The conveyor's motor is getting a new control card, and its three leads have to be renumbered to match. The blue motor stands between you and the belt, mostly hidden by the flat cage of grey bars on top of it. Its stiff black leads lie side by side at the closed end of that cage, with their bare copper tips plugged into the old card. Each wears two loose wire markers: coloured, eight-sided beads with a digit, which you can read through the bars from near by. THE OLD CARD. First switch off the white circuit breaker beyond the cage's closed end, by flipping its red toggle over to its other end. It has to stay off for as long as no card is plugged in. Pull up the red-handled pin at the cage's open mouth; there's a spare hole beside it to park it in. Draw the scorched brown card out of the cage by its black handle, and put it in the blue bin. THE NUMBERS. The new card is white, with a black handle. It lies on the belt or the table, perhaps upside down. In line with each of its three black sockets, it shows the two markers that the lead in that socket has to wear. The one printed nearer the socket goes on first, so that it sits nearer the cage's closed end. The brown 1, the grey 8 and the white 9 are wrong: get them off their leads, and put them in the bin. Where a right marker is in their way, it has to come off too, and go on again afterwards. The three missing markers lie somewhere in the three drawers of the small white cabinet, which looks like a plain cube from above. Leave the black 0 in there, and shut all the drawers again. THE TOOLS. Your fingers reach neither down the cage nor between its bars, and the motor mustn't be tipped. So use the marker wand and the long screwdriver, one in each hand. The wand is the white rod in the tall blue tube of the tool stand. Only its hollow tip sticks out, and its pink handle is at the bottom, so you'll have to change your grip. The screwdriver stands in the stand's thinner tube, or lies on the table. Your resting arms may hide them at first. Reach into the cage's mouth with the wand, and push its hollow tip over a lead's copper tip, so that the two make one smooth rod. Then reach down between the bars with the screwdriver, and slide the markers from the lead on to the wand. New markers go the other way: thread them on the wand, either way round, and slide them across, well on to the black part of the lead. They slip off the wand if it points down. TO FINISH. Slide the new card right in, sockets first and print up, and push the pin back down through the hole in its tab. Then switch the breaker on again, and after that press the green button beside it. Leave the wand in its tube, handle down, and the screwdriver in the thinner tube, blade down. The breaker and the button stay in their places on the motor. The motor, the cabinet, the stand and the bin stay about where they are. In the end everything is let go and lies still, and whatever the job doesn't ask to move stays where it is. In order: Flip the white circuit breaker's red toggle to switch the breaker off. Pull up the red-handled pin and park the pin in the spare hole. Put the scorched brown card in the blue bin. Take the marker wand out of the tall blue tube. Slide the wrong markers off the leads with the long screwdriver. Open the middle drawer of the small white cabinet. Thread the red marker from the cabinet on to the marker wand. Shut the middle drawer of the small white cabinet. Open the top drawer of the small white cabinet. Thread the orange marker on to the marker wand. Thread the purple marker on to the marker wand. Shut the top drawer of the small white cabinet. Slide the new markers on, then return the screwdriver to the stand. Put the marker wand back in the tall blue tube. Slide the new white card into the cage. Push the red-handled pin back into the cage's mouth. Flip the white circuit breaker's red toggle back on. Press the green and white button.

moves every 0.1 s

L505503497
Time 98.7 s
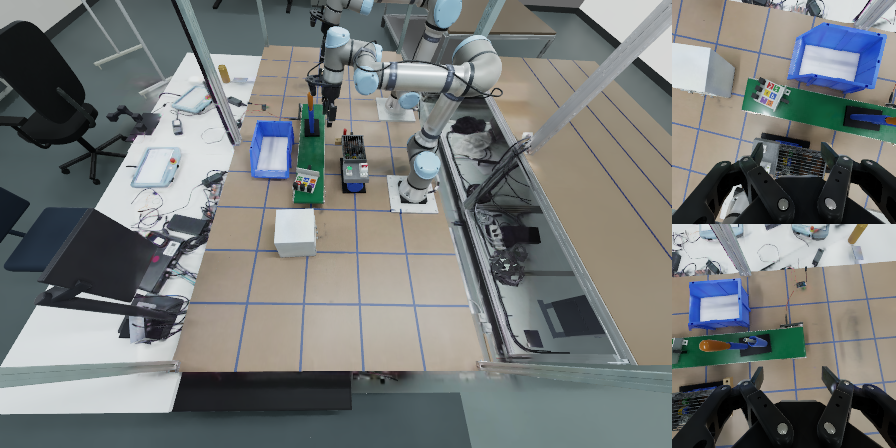C561 R488662589474597503508500600088 L496670474489599493477504597088

L520512490500502498500
L541526480501505497500
L565542471501507495500
L587559465502510494500
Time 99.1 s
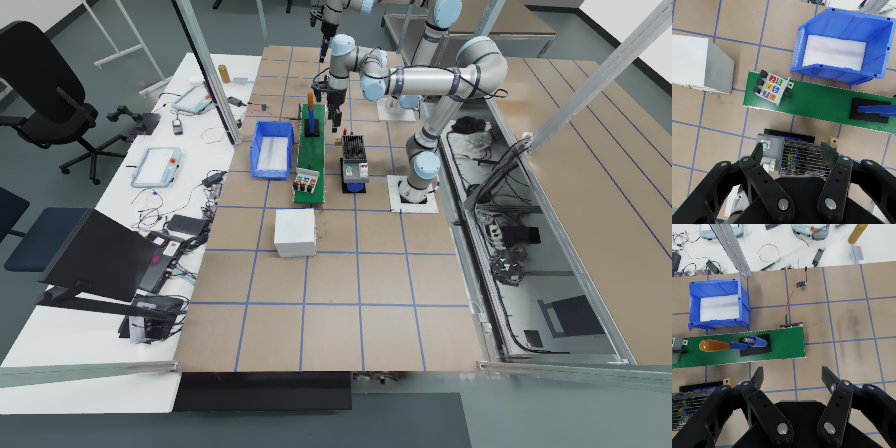C561 R488662589474597503508500600088 L504675470491599494481504598088

L602574465503511493500
L582562474503509494500
L584568480503509494500
L580569486504509495500
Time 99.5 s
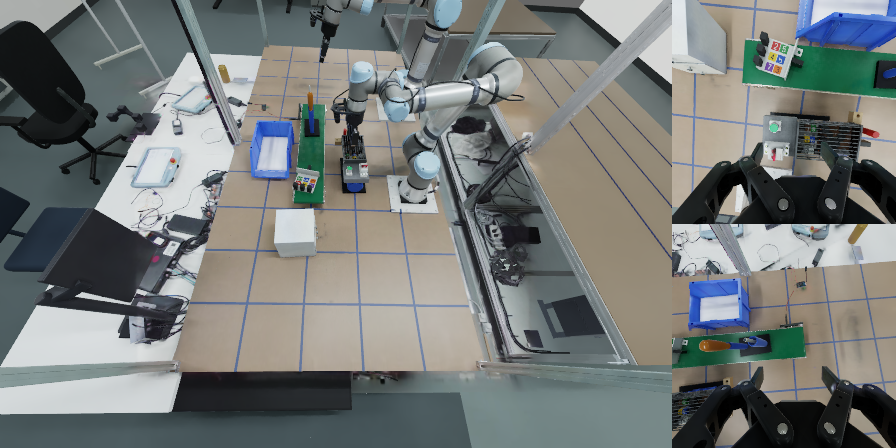C561 R488662589474597503508500600088 L526691462497600497489503599088

L576569490504509495500
L562558493503507497500
L543541496502505498500
L525525498501503499500
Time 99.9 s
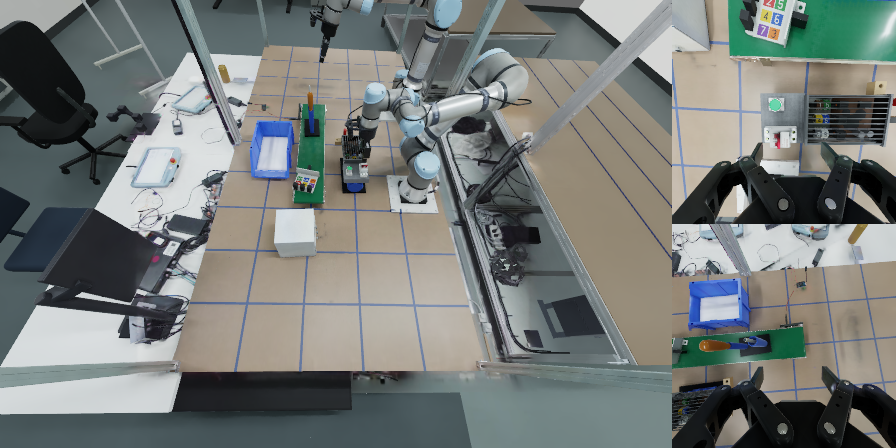C561 R488662589474597503508500600088 L542705460500600499495501600088

L513513499
L506506500
L503503500
hold
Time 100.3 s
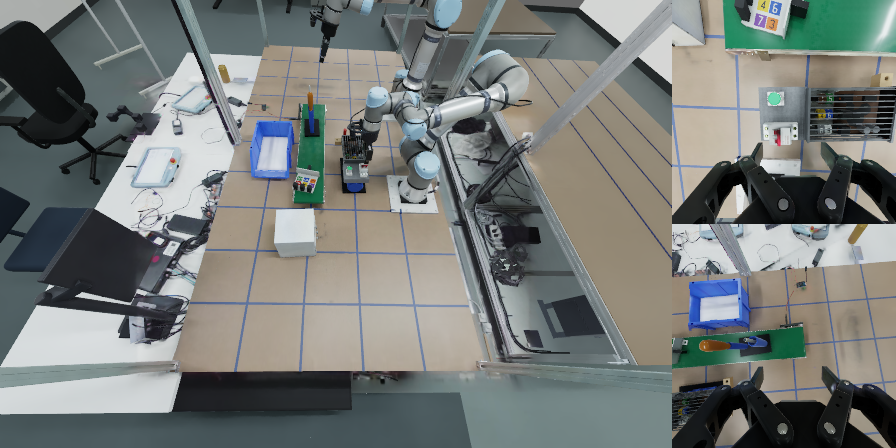C561 R488662589474597503508500600088 L544708460500600500496500600088

hold
hold
hold
hold
R502500497500495500460 L499501500500500500460
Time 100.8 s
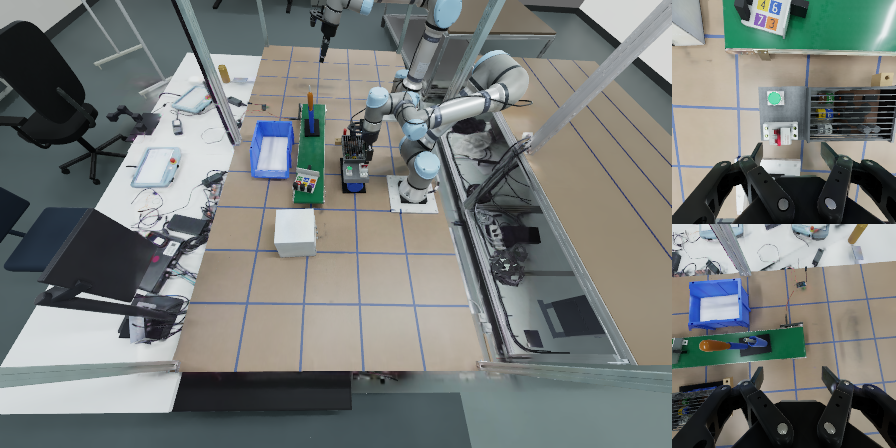C561 R488662589474597503508500600088 L544708460500600500496500600088

R503500493500491500460 L499502499500500500460
R505500490499486501460 L499504499500500500460
R506500488499484501490 L500506499
R506499487499482501466 L500508499500499500460
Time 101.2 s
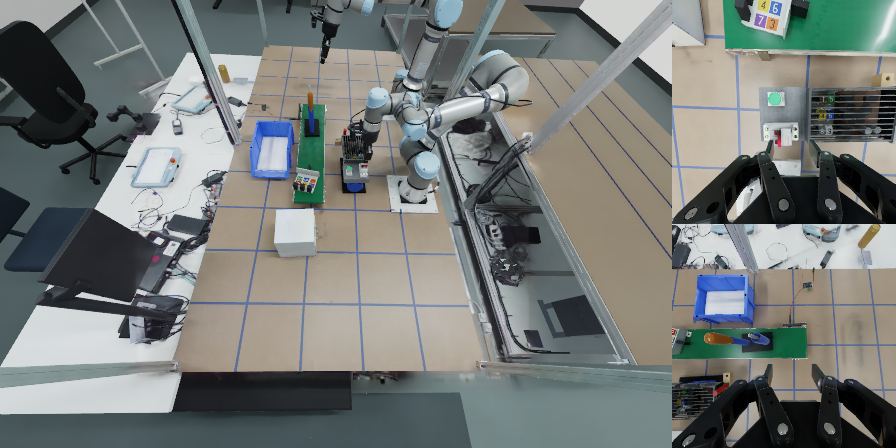C561 R489662587474597500499500600056 L544708460500600500496500600052

R507499487499481501482 L500509498500499500460
R507499487499481501500 L500512498500499499460
R507499486499481501500 L501514498501499499460
R507499486499481501500 L501517498501500499463
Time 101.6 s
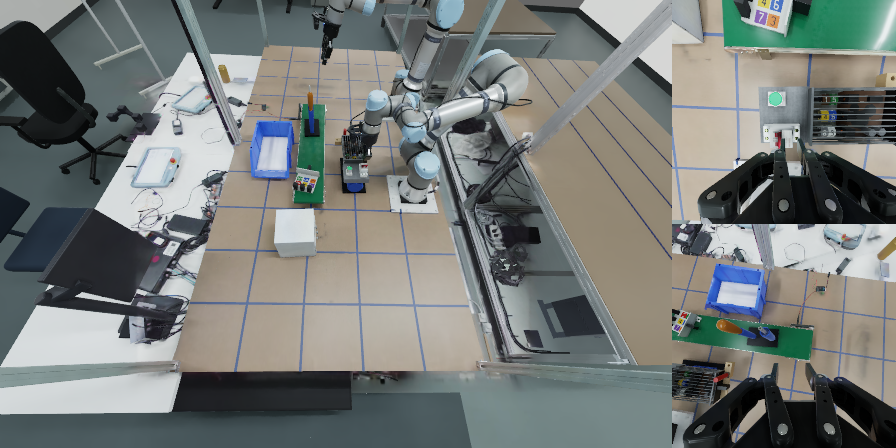C561 R491662584474596495483501599045 L544711460500600500496500600016

R507499486499481501500 L501518498500500500478
R507500486499480501500 L501515499500500500489
R507500486499480501500 L500510499500500500492
R507500487499480501500 L500506497
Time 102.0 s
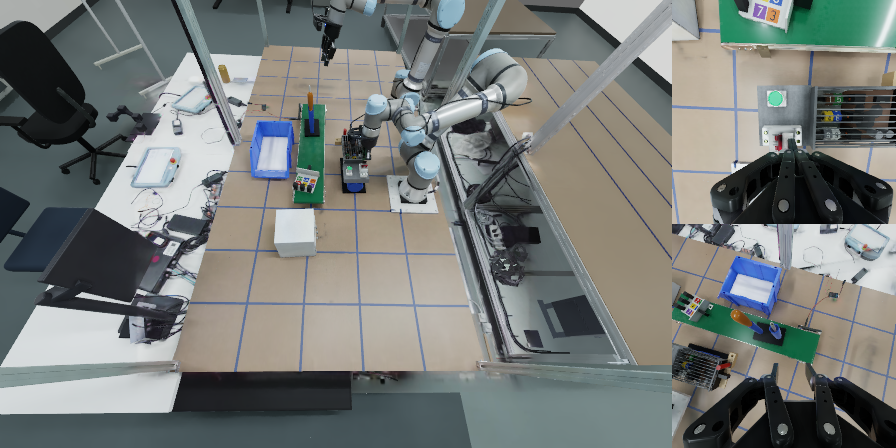C561 R492662580474596490467501594045 L544714459500600500496500600000

R507500487499481501500 L500504495
R507500487499481501500 L501502494
R507500487499481501500 L501501494
R507500487499481501500 L501499495
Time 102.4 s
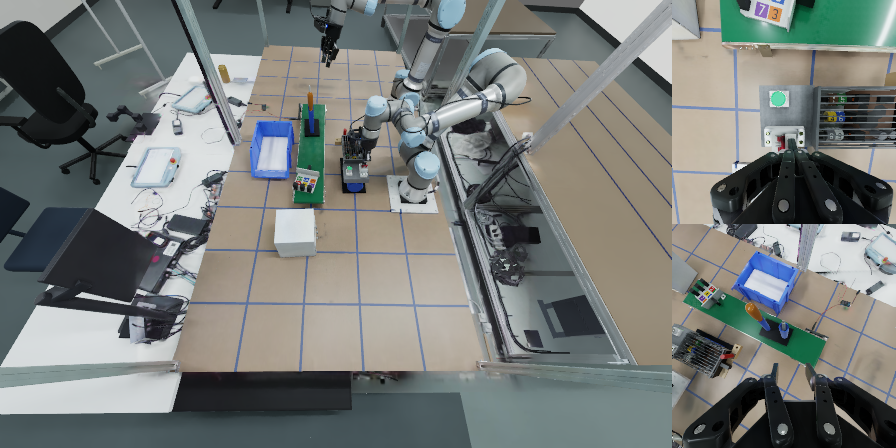C561 R494662577475596485453501588045 L544715458500600500496500600000

R508499487499481501500 L501498496
R508499487499481501500 L501498496
R508499486499481500500 L501498496
R508500486499480500500 L501498495
